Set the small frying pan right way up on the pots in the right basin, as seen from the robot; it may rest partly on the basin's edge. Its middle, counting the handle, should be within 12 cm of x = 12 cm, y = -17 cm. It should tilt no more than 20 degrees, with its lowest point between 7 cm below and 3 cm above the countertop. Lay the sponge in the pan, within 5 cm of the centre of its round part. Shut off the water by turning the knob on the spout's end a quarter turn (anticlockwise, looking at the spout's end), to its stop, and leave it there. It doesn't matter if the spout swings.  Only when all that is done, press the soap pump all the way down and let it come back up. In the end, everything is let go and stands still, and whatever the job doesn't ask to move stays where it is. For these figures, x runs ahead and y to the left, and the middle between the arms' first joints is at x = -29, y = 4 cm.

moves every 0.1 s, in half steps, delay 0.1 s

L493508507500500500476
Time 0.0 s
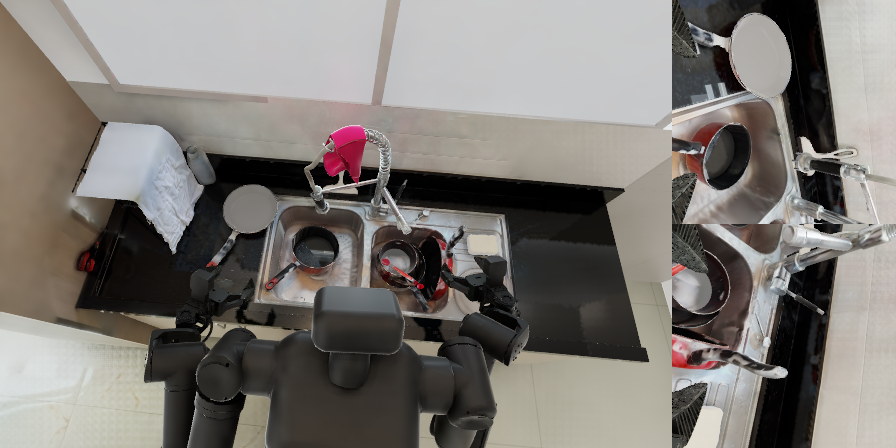C566 R597769344483559579598503519095e577758228 L434767334531557576593500462095e428731202

L489514514502500500476
L477528529504502497480e454494517
L467540539504504497490e438496528
L474536523
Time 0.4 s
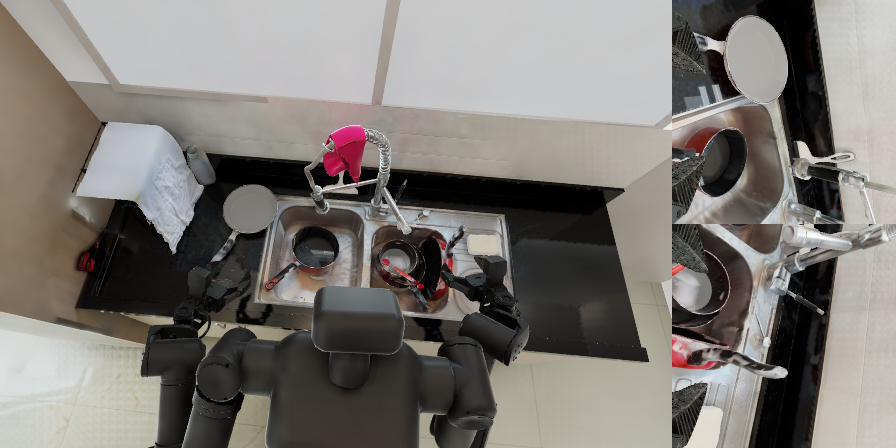C566 R597769344483559579598503519095e577758228 L430770338532554577592500461073e424731205

L475532527502502500500
L469536539506502497500
L465544541e462514538
L466544543504502497500e463514542
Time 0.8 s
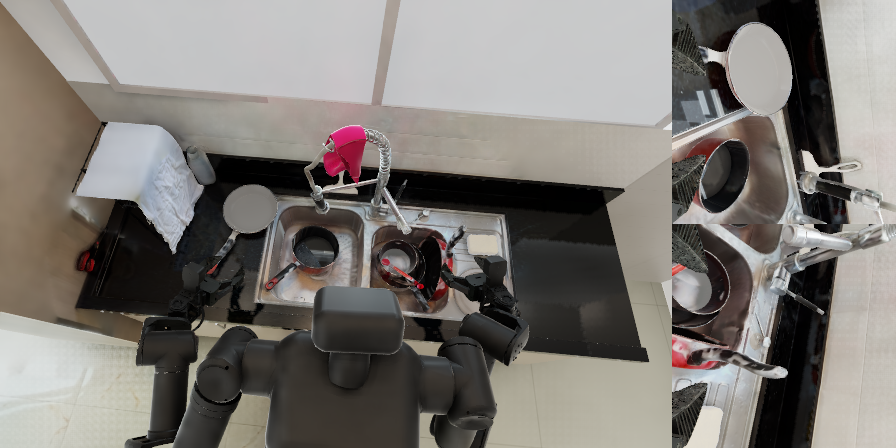C566 R597769344483559579598503519095e577758228 L424778344534553578592500460072e417733211

L464546544504504499500
L464546544504504497500
L466542545506504497500
L464544544
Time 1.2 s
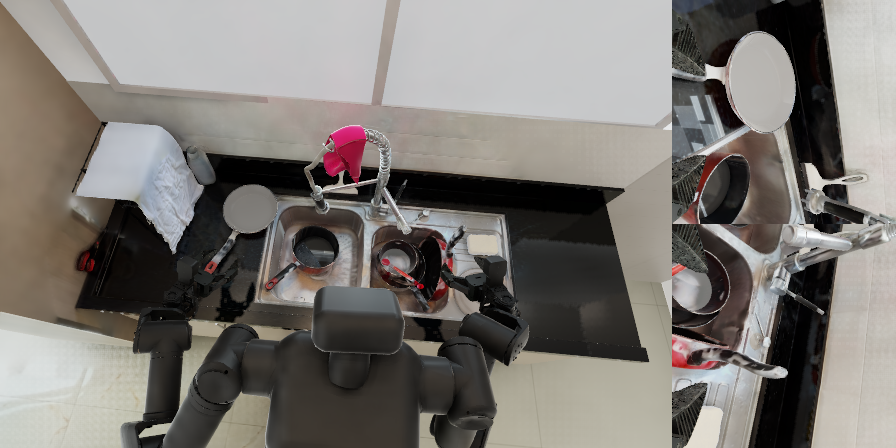C566 R597769344483559579598503519095e577758228 L416788354537549579590500457072e411738220

L467542541504502497500
L479524528
L482520522
L484518521502502500500
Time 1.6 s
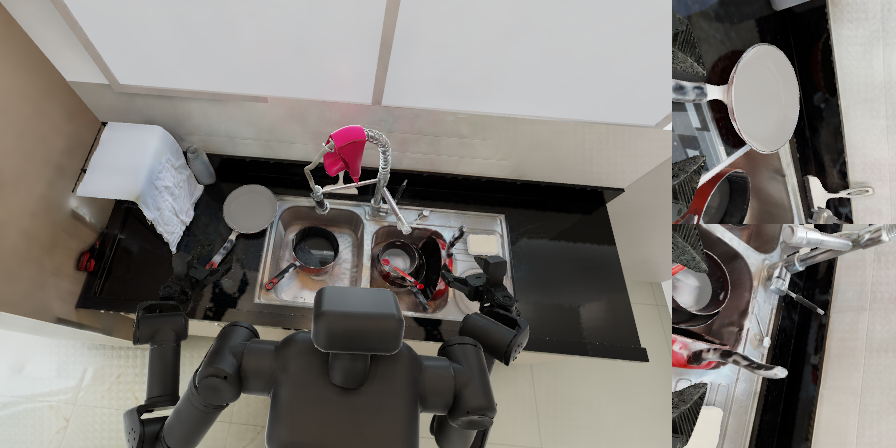C566 R597769344483559579598503519095e577758228 L411794360539548579590500456072e408741228

L484520521
L487516519
L491512516502500500500
L492508512
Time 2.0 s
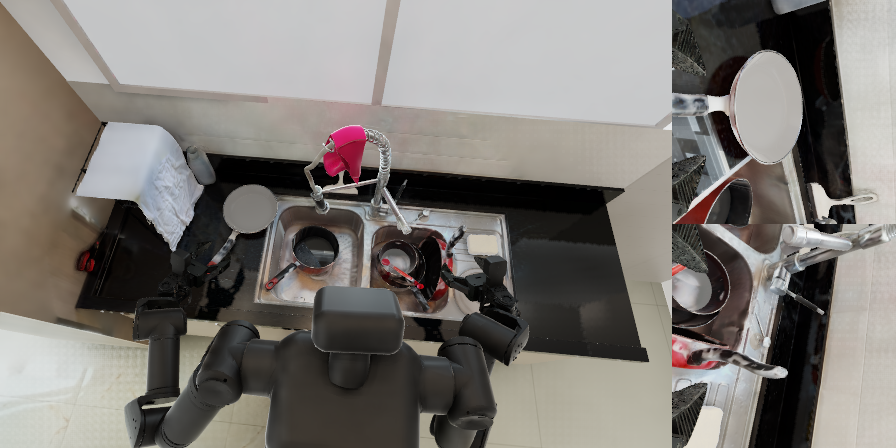C566 R597769344483559579598503519095e577758228 L408797363539547579590500456072e407743232

L494508509
L496506509502502500500
L496506509
L493508507
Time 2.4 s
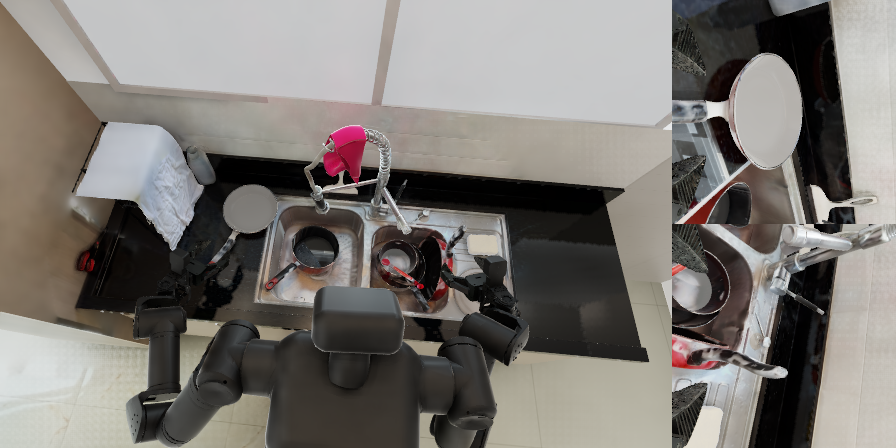C566 R597769344483559579598503519095e577758228 L407799365540546579589500455072e407744234

L495506507
L497504507
L499502504
hold
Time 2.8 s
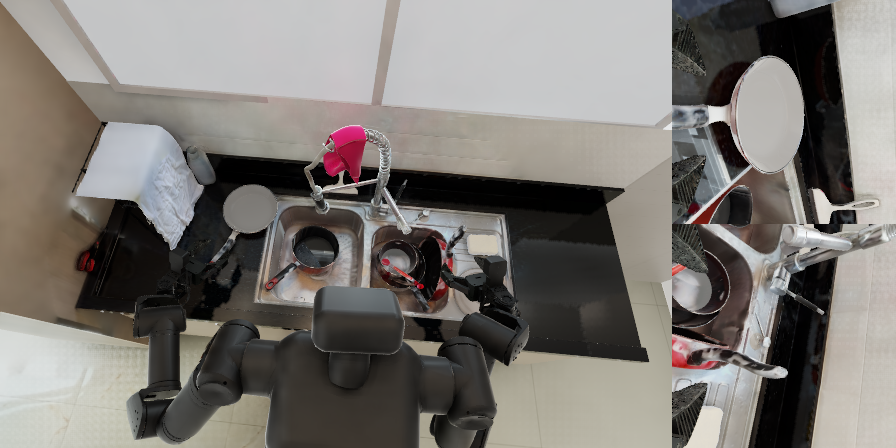C566 R597769344483559579598503519095e577758228 L406800366540546579589500455072e407745236

hold
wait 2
L503506504
L505514507
L509528515
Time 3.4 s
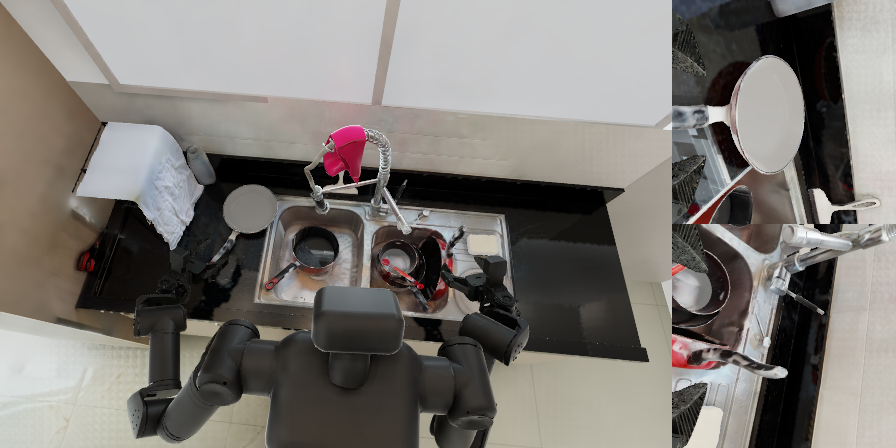C566 R597769344483559579598503519095e577758228 L406801366540546579589500455072e407745237

L512538520
L514544522500498498500
L514544522
L512534518
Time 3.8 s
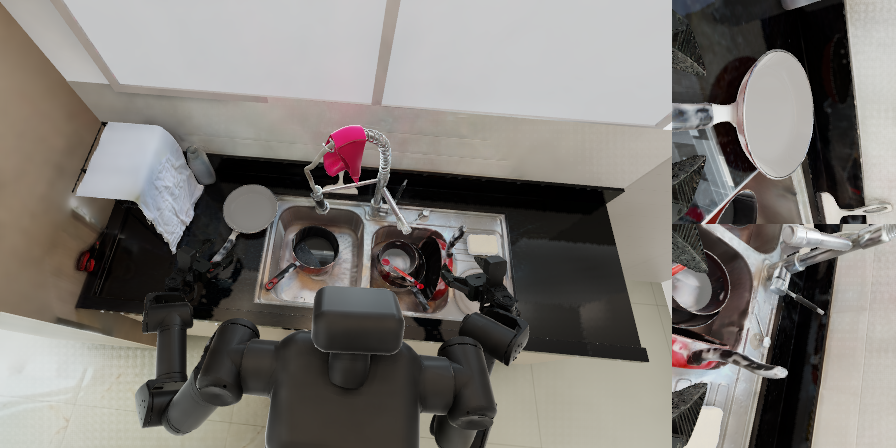C566 R597769344483559579598503519095e577758228 L408808370540546579589500455072e409748241

L509526515
L504516511
L503512507
L501504504502498500460
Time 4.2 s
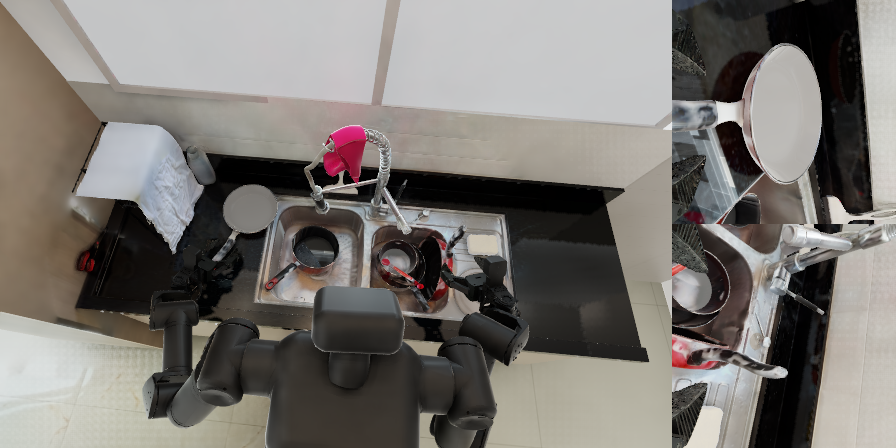C566 R597769344483559579598503519095e577758228 L410813372540546579589500455072e410750245

L500502500502498500460
L500502498500500500460
L500502498498500500460
L500502500500500500466
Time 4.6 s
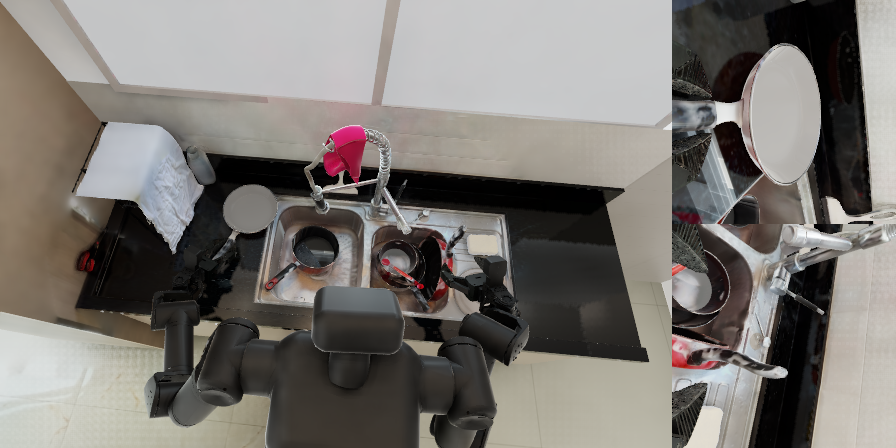C566 R597769344483559579598503519095e577758228 L410813373540545580590500456032e411751245

L500500500500500500473
L500500500500500500473
L500500500500500500473
L500494498
L500488498
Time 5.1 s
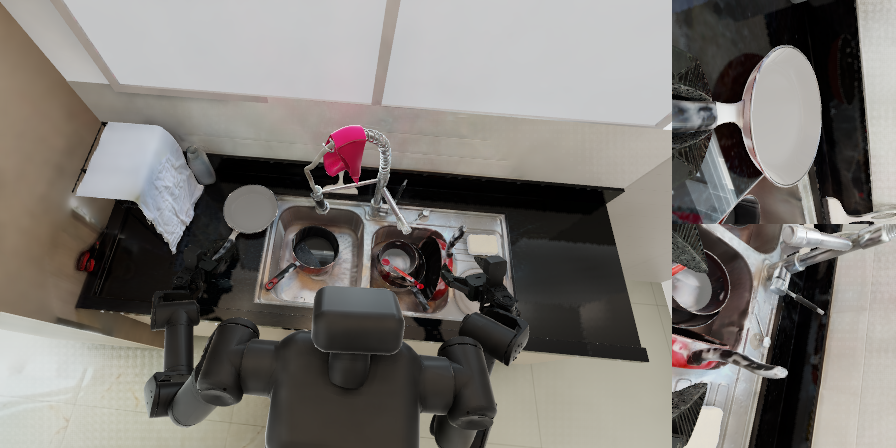C566 R597769344483559579598503519095e577758228 L410813373539545580590500456028e411750245

L501472494
L502458489
L505446485
L506446480
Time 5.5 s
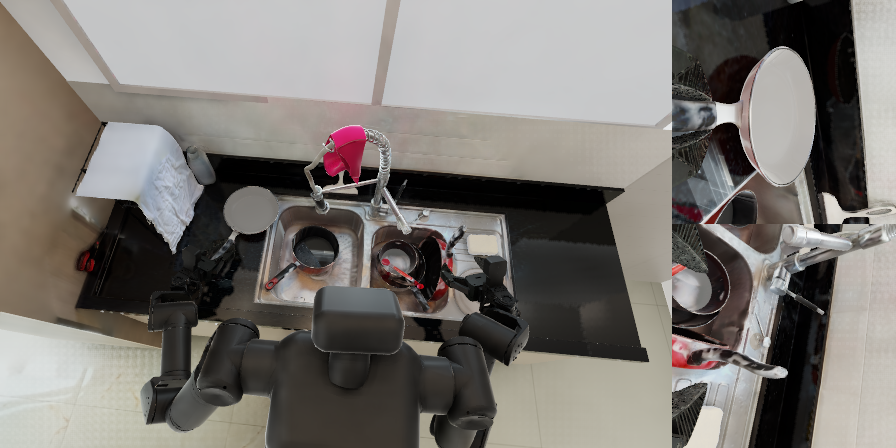C566 R597769344483559579598503519095e577758228 L411809370539546579590500456028e410749241

L508454486
L506466491
L504480497
L500486502
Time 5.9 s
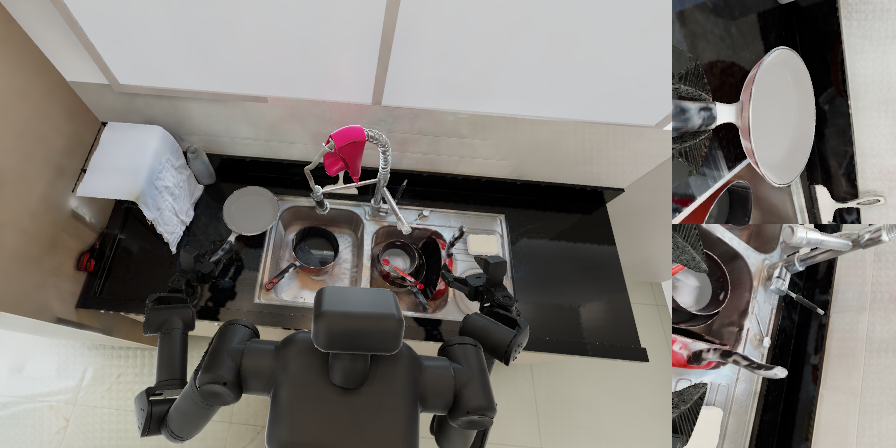C566 R597769344483559579598503519095e577758228 L412803367540546579590500455028e409746236

L499490504
L499490504
L499488504
L499488506
L499492504
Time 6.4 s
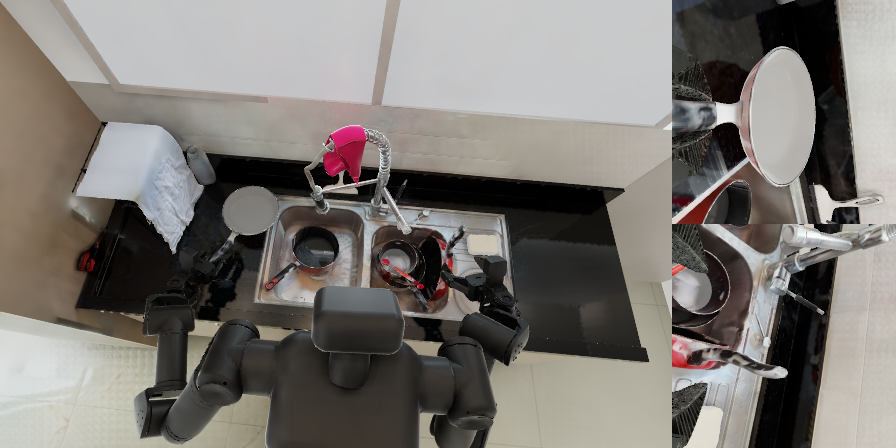C566 R597769344483559579598503519095e577758228 L412802367539546579590500456028e409746235

L500494502
L500496502
hold
hold
